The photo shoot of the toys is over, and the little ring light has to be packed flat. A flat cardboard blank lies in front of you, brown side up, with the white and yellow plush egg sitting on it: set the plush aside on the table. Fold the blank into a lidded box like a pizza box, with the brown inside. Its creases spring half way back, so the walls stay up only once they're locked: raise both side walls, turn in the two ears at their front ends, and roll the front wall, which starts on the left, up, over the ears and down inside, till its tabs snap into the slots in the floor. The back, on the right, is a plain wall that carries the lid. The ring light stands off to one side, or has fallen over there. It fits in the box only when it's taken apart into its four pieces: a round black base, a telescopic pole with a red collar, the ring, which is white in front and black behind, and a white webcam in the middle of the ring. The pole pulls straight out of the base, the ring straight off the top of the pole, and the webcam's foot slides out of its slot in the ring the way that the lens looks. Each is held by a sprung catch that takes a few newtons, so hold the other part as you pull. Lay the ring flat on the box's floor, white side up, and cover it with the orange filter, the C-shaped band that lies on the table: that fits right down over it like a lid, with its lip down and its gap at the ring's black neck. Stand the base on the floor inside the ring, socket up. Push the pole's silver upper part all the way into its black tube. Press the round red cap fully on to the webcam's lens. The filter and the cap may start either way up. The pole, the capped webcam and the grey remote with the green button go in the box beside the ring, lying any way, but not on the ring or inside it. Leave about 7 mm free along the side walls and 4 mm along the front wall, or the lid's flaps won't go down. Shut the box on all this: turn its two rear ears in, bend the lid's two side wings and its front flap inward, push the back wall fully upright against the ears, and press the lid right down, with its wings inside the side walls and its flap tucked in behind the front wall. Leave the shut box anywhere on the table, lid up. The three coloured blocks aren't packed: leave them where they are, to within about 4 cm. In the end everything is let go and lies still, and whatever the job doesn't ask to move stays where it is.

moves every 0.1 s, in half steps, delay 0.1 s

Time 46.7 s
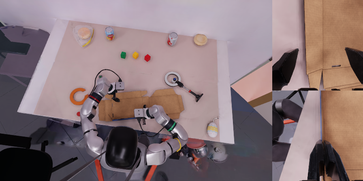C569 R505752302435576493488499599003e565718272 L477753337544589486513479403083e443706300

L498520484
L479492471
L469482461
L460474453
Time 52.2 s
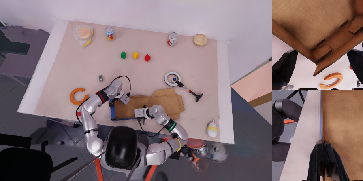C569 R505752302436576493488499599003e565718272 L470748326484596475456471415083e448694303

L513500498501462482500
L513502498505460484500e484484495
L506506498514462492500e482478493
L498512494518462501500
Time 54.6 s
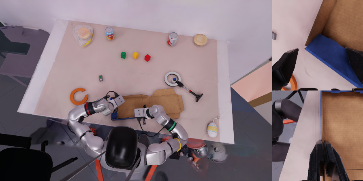C569 R505751302435576494488498599003e565717272 L467751326504587549554539425083e429702293

L490500503
L490500503
L490500503
L491500502
L494500502
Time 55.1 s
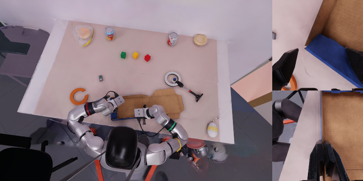C569 R505751302435576493488499599003e565718272 L467751326504587548554539425083e429702293

L494500502
L497500502
hold
hold
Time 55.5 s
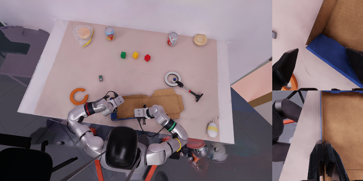C569 R505751302435576493488499599003e565718272 L466751326503587549554540425083e429702293

hold
L496500501508490494500
L493500500516480488500
L493498498520474483500
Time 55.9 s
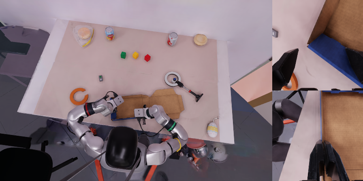C569 R505752302435576493488499599003e565718272 L465751326502586552557542429083e428703292

L495494496519474481500
L498498494515472479494
L500502493511472477494
L500506493508472474490
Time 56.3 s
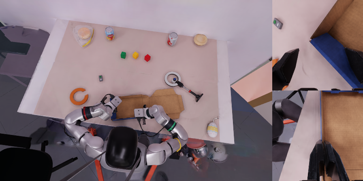C569 R505752302435576493488499599003e565718272 L464751326501580560569543442081e425705289

L501506492508472474493
L501504494511472474490
L501502494511470474493
L501502494511470474490
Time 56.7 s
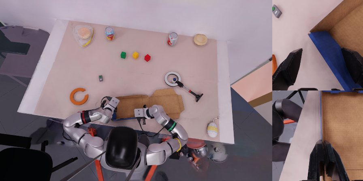C569 R505752302435576493488499599003e565718272 L464753324501577564584534457069e422709284

L499502496511472474494
L502502496508470474488
L505502496507468472490
L505502496505464474486
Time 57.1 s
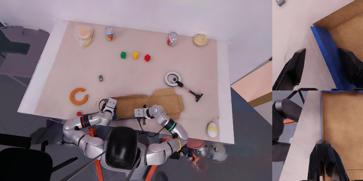C569 R505752302435576493488499599003e565718272 L464755323500574567595521476054e421714280

L506500498507464472490
L506500498507464472486
L506500498507464472490
L507498500506474481478
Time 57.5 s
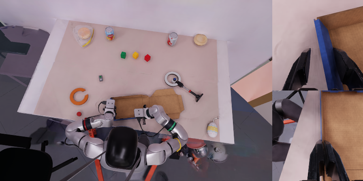C569 R505752302435576493488499599003e565718272 L465756322497573569600506498037e422720278

L508496501503482488482
L504498502502488493473
L504500502501488494481
L506500501501494494490
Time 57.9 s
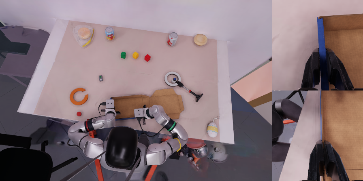C569 R505752302435576493488499599002e565718272 L466756322495572569600500508010e424724277

L506500498500498497492
L506498498500500497492
L506498498500500497492
L506500498
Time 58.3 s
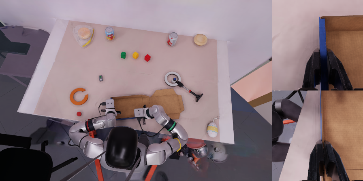C569 R505752302435576494489499599003e565718272 L466756322492572569599499511008e425724277

L506500498
L504498499
L504498499
L504498499
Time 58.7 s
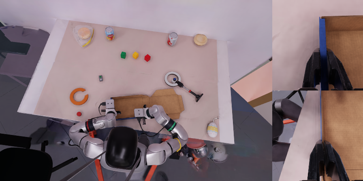C569 R505752302436576493488499599003e565717272 L466756322492572569599499512008e425725277

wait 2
Re509472506
Re515444514
R499504496e516428518
R495504496
R497506492
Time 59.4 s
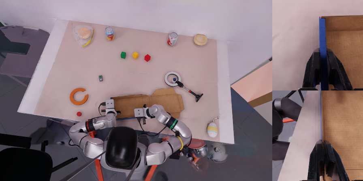C569 R505751302436577494487498599003e567710274 L466756322492572569599499513008e425725277

hold
hold
hold
L503500500502502499527
L503500500502502499527
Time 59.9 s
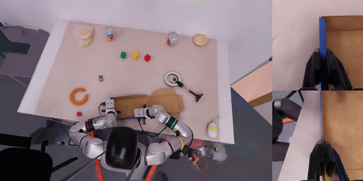C569 R505752302436576494488498599003e567709274 L467756322493572569599499512011e425725277

L497500500500500500520
R504498502 L490502500501496504500
R506498505 L490502500
R505498506 L490502500
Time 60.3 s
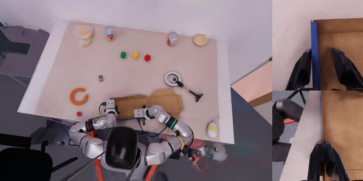C569 R505752301435576492487499599003e567708274 L468756322495572570599497510034e425725277

R505498506 L493502500
R504498505 L496502501
R504498505
R502498503 L500474513508504501500
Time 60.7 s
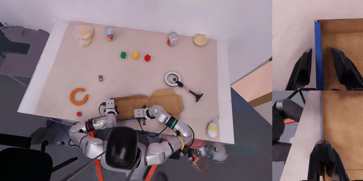C569 R505752301436576492487499599003e567707274 L467756322494571570599498510034e425725277

R501498504 L502446523518510501500
L502426533526516501500
L502426536527518500500
R482496499502514499498 L488432541527516500500
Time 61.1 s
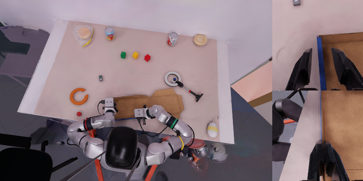C569 R505752302436576493488499599003e567707274 L466749325496564576600499507034e424721278

R468494497502524499498 L481440541526516498500
R467492492500522500498 L484458532520512497500
R464494492498524501498 L494474519512506496500
R461496494500528500498 L503486510505502496500
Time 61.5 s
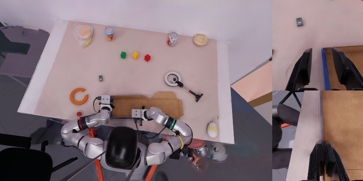C569 R501751302436577501500499600003e566708276 L463740332503553585600499497034e419714276

R461496491498524501498 L499492506
R474500492500522500498 L499494506
R478500494500520500498 L498494504
R478498494500516500498 L498494504
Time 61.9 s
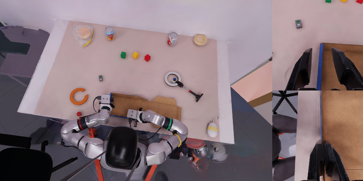C569 R496751301437577510514499599003e563711278 L463739332504552585600499496034e418714276

R478498494500514500498 L500496503
R482498496500512500498
R484498495500512500498
R489502496501506502498
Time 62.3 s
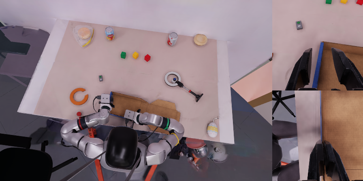C569 R492751301439577517524498597003e560716280 L463739333504551586600498496034e418714276

R495508494
R498506497
R497504500
R498502497
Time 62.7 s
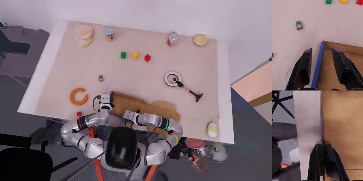C569 R491752301439577519527498596003e559717280 L463739333504551586600498496034e418714276

R498500497
R498500497
R498502497
R498500497
hold
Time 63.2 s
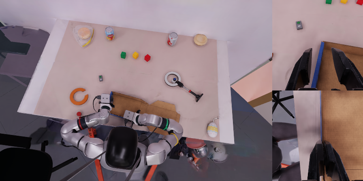C569 R491752300439577518527498596003e559717280 L463739333504551586600498496034e418714276

hold
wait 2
R500500500500500500526
R500500500500500500526
R498500501500500500519
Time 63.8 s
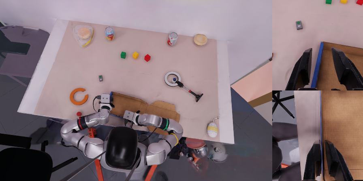C569 R491752300438577518526498597017e559717280 L463739333504551586600498496034e418714276

hold
hold
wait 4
R500464500
R500428500
